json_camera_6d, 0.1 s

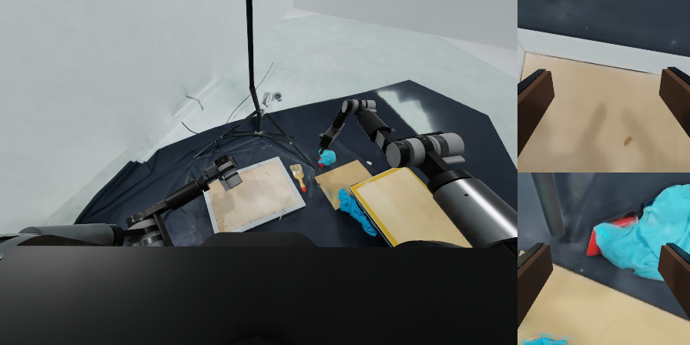R 373 -134 1003, -1 51 86, 64 -66 39, 58. L -203 6 931, -23 17 96, 84 -47 28, 57. Base. Camera 929, 0 -51 -86
{"right": {"position": [0.373, -0.134, 1.003], "rotation": [-0.766, -0.557, 0.321, 0.643, -0.658, 0.393], "gripper": 0.058}, "left": {"position": [-0.203, 0.006, 0.931], "rotation": [-0.495, -0.868, 0.036, 0.838, -0.466, 0.282], "gripper": 0.057}, "base": [0.000, 0.000, 0.000]}

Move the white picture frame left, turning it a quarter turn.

{"right": {"position": [0.373, -0.133, 1.003], "rotation": [-0.766, -0.557, 0.321, 0.643, -0.657, 0.394], "gripper": 0.058}, "left": {"position": [-0.203, 0.006, 0.931], "rotation": [-0.496, -0.868, 0.035, 0.838, -0.467, 0.282], "gripper": 0.057}, "base": [-0.001, 0.010, 0.019]}
